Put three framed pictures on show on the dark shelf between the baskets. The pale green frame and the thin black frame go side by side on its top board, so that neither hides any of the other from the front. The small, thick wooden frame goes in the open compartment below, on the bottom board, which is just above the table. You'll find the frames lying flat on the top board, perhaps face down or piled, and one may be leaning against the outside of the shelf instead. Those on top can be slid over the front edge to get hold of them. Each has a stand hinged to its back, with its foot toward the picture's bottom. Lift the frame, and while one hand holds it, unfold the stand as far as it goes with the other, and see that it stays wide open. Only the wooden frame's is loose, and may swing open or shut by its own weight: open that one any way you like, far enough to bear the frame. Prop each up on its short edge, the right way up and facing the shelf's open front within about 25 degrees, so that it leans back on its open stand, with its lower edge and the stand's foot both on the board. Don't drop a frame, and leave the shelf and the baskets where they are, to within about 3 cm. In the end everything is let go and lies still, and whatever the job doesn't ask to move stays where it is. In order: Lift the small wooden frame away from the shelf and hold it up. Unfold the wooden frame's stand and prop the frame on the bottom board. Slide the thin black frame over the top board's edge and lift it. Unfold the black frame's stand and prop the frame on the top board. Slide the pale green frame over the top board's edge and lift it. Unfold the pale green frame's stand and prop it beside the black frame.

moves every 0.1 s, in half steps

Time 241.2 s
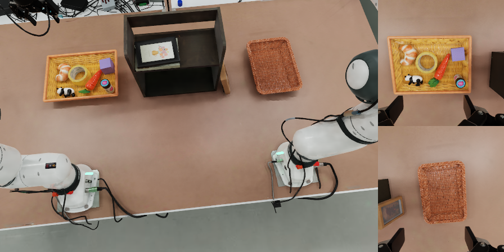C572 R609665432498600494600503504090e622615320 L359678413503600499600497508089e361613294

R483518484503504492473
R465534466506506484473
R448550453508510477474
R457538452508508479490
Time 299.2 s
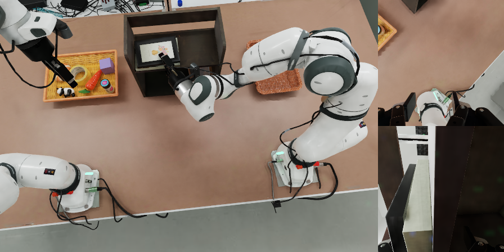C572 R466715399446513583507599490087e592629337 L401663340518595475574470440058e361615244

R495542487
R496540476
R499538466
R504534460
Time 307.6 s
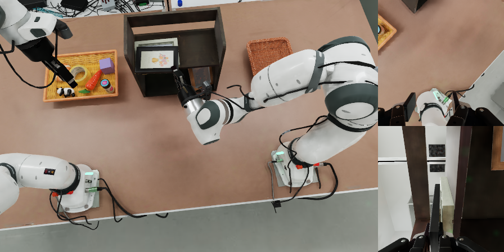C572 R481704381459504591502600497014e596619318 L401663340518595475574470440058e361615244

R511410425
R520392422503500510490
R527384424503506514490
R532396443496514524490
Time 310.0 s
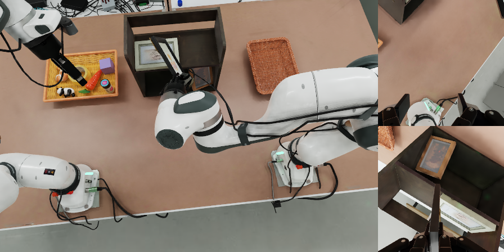C572 R487682358500558581417545468014e604615300 L411663342530591473568459439074e361614247

R530448499495528532490 L603512552487508467500
R528450501493528531490 L603508554487506467500
R528450501493526531490 L603504554487504467500
R528450501493526531490 L603500556489504465500
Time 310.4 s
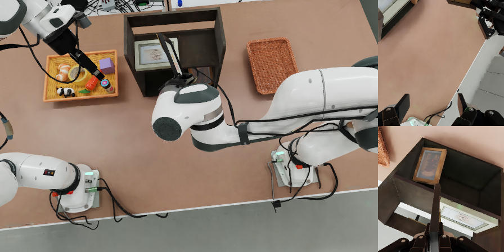C572 R489680357502566575409532474014e605614299 L425664347545583468559445441074e362612255

R526454505499520526490 L574498545492504475500
R526454505500522524490 L574498545492502475500
R526456503497522526490 L580496548491500473500
R526456501493526529490 L593496553489498469500
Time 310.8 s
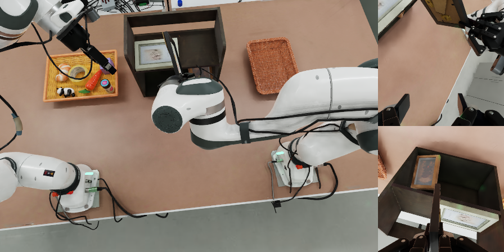C572 R489679356502571570405522480014e606614297 L436664351556575465551435443074e363610261

R526456505498520524490 L572500545492500477500
R526454505498522524490 L576504550490500477500
R526456503497524526490 L583502552490498475500
R526458501493526527490 L595500557489494471500
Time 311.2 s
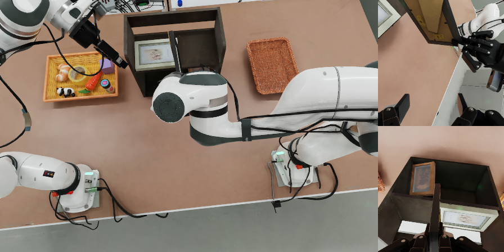C572 R490677355501577564402512486014e608614296 L446664356566566464543427447074e363610268

R526460505498520522490 L576502548492496477500
R527458507498522524490 L578506550492496477500
R528458505495524526490 L583506554490494475500
R528458501493526527490 L594504561489490473500
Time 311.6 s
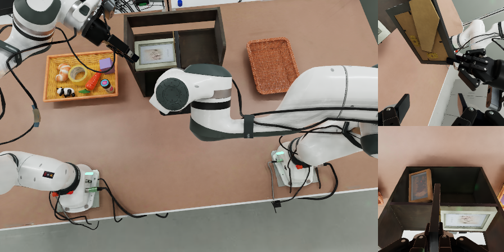C572 R490676354498582557400503493014e609613294 L456664362575555464536420452074e365610274

R528460503498522522490 L575508552492494479500
R528460503498522522490 L577512554490492479500
R526462501494524523490 L583510558490490477500
R526462499492528525490 L592510565488486475500
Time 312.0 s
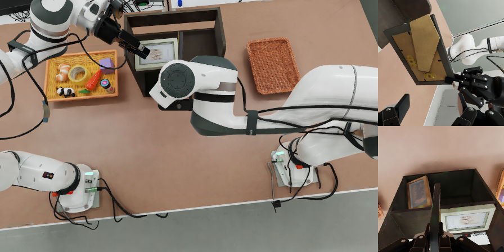C572 R491674353496586551400495500014e611613293 L466665368583544467529414459074e367610281

R528460501489530527490 L598516564488484477500
R528460499489528527490 L597518560488486479500
R526460499492526525490 L587518553490488481500
R526464501496524522490 L572514545491490485500
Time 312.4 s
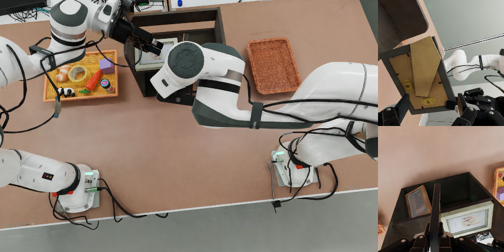C572 R492672353491590543402485511014e613613291 L477667374590534471523409466074e369611287

R526468499498522518490 L561514534495494489500
R526472497498522518490 L554512523497498494500
R526474497498520516490 L551510515
R526474499499518514490 L547508513
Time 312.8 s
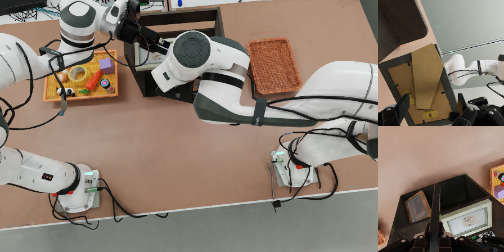C572 R492670352488592538403481517014e614613290 L482669375591531472522408468074e371612290

R526476499501518514490 L545508512498498496500
R526478499501518512490 L541508512
R526478499503516512490 L541510512
R526478499503516512490 L539512512
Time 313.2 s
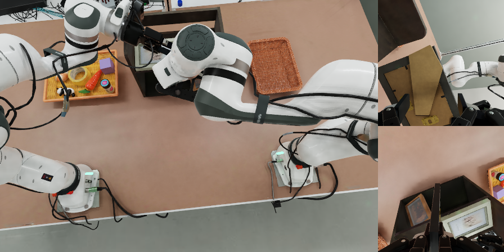C572 R492670351487593535405478521014e615613290 L485669375591531473522408468074e372612291

R526480501503516510490 L535510513
R528482501505514509490 L531508515
R528484501505512507490 L527506515
R528484501507512507490 L525504516
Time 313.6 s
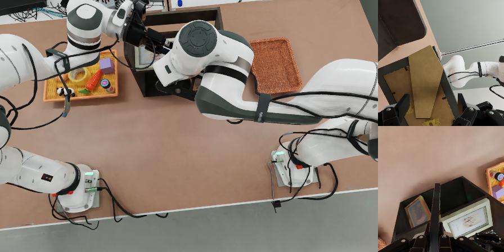C572 R492669352486593534405477523014e615613290 L487670375591531473522408468074e372613291

R528484501507512507490 L523504516
R526484501508510505490 L521506514
R520484498508506505490 L515506510
R512484497506504503490 L508504505
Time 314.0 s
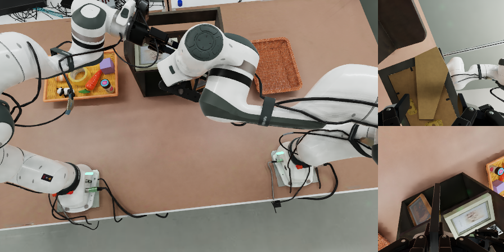C572 R495668352485592537407475527014e617613287 L490671376592530473521407469074e373613294

R504490498 L502500502
R500494502 L498496500
R494500503 L496494498
R494504503 L496496496
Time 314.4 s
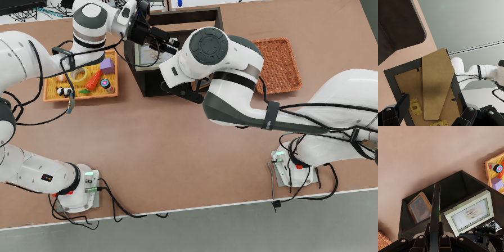C572 R496667351485591539407473527014e619613284 L490670377592529473520407469074e374614295

R494504503 L494498495
R492504503 L494498495
R492502503 L494498495
R492502503 L494498495
R492502501 L494498495
R492502501 L494500495
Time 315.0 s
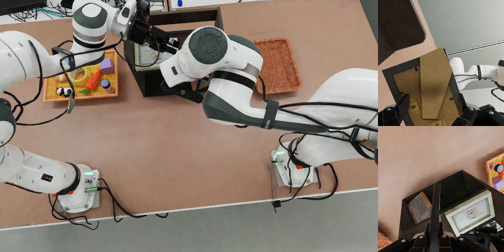C572 R496667352485591538407474527014e619613285 L490670377592529473520407469074e374614295

R492498501 L494500495
R492496499 L494502495
R494494499 L496502496
R496496500 L496502498
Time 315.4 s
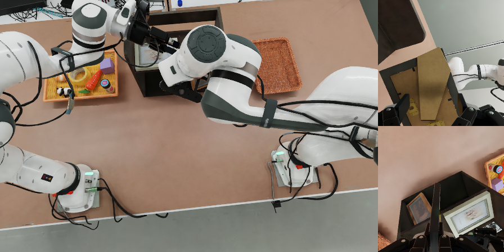C572 R495667352485591538407473527014e618613286 L490670376592529473520407468074e373614294

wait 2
R504500500
R504500500
R504500500 L514508497496502498500
R504500500 L529518491494502497500
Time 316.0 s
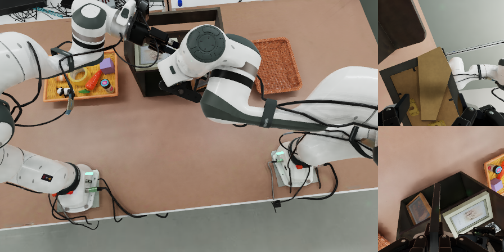C572 R495667351485591538407473527014e618613286 L490670376592529473520407469074e373614294

R504500500 L540524486490504497500
R504500500 L548526485490504497500
R504500500 L549526491490504497500
R504500500 L540520498494502497500
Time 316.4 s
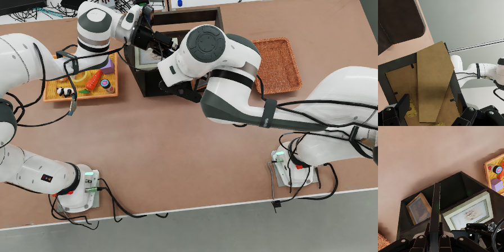C572 R495667351485591538407474527014e618613286 L493673373592527471519406472074e374614295

L530514505
L523508508
L521504510
L519502510
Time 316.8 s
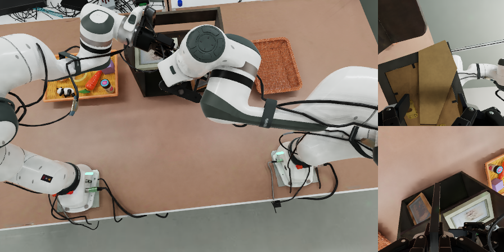C572 R495667351485592537407474527014e618613286 L494674373592527470519406473074e375614296

L525504507
L528506503
L526506501
L524506498
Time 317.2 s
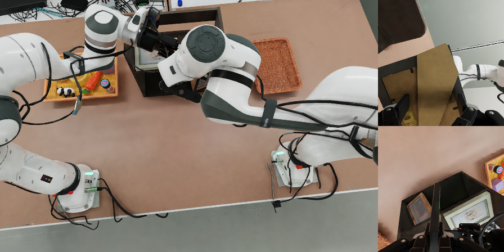C572 R495667351485592537407474527014e618613286 L498675373592527470519405474074e376615298

L520504498
L520504498
L514502499
L510502501
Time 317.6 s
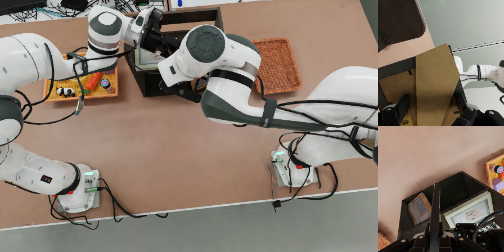C572 R495667351486592538407474527014e618613286 L500676372592527470519405474074e377616298

L506500501
L504500500
L504500500
L504500500
L504500500500502500460
L504500498500502500460
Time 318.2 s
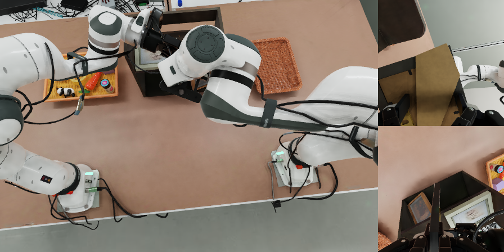C572 R496667352486592538407475527014e618613286 L500675373592526470519405474066e377616299

L504500498500502500460
R494496499 L502504496500502500460
R494496499 L503502494500502500460
R494496499 L503502494500502500460
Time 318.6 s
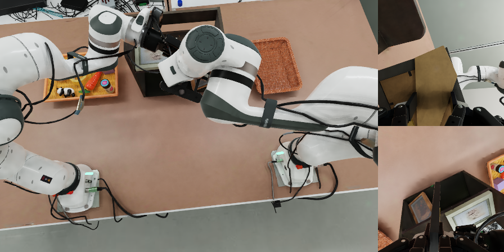C572 R496668352487592538407475527015e618613286 L500675373592526471519405473053e377616299

R494496499 L503502494500502500460
R494496499 L503502494
R494496499 L503502494
R494496499 L503502494
R494496499 L503502494
R494496499 L503502494
R494496499 L503502494
R494496499 L503502494
R494496499 L503502494
R494496499 L503502494
R494496499 L503502494
R494496499 L503502494
R494496499 L503502494
R494496499499506506490 L488498499502492498490
R492496499497512508490 L474494501505482494490
R492496499497520510490 L463492504505470490490
R490498497495524510490 L451490503507462491490
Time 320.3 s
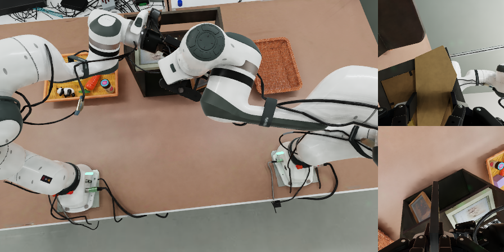C572 R496667353487591538409473532015e618613286 L500675374594522476516405475053e376615297

R489500493495526510490 L442488500509458493490
R487500489493526509490 L438488496511458495490
R489502489493520507490 L444490495510468497490
R491504491491520505490 L444494493508472499490
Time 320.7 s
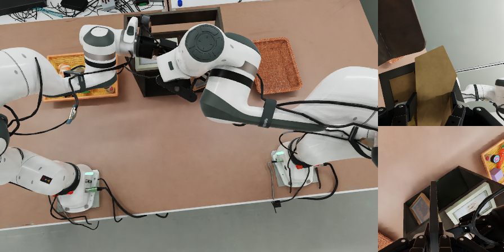C572 R495666352486591539414470540015e617613286 L497674374598519493517405475053e373612287

R493506493491520505490 L446496495508474497490
R496510498492520503490 L448498497508472497490
R496510498492522503490 L448498495508472497490
R496508498492522503490 L446496493508472497490
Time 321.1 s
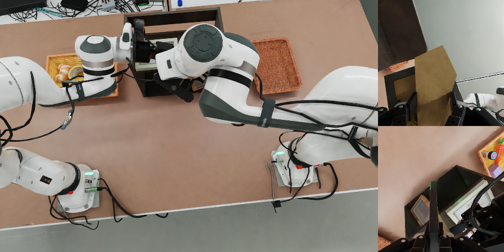C572 R494666352486591539417468546015e617613286 L494674374599517504517405474053e371611282

R498506496492522503490 L447494491508472497490
R498506496492518501490 L453494491506478497490
R500506496492514499490 L459494492504486498490
R502506498492510497490 L462496494504490500490
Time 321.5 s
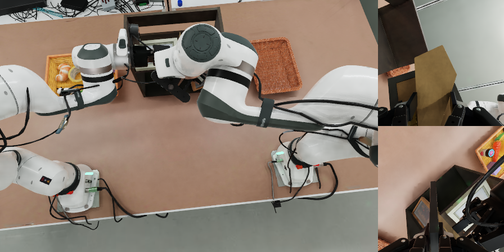C572 R493666351486591538421466551015e616613286 L492673374598515512517405474053e370610277

R504506500494510497490 L466496497504492500490
R506508503494508497490 L468498497504494500490
R506508501494506497490 L468498497504494502490
R506508501496504496490 L470496497504494502490
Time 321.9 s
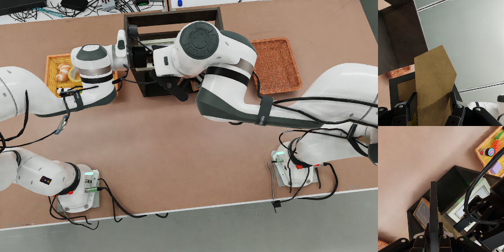C572 R493666352487592537422467553015e615613288 L491673373598515514518405474052e369610276

R508508501 L474496497
R510506501 L480496498
R512506503 L488496501
R514504505 L496494504
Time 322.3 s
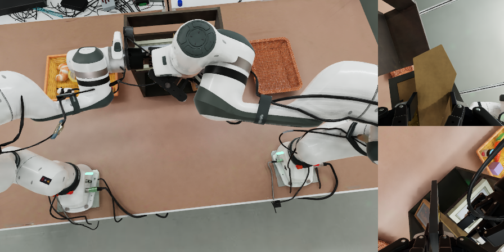C572 R493666351487593536422469554015e614613289 L488674372597516516520406473052e368610273

R514504505 L499494506
R510504503 L503494506
R510504503 L504494504498502498460
R506506503 L508490501498502496460
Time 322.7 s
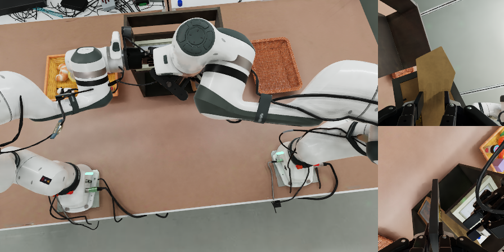C572 R495667352490593536422471556014e614613289 L487673373597515517520406473030e368610272

R496500500 L510492499498502498465
R492498495 L510498501498502500476
R490496495 L510500501498502500492
R490496495502496504490 L510502501
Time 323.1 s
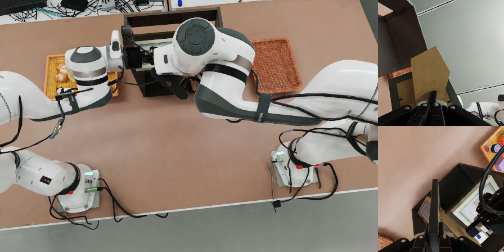C572 R495667352490593536422470556014e614613289 L487672373598514516518406472000e368610272

R492498495 L508506501
R496498496 L506508503
L506508503
L506508503
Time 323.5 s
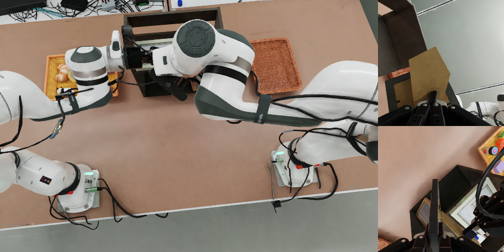C572 R494667352489593536422469555014e614613289 L487672373598514516518406473000e368610272

R504498500 L506506503
R504498500 L504504502
R504498500
hold
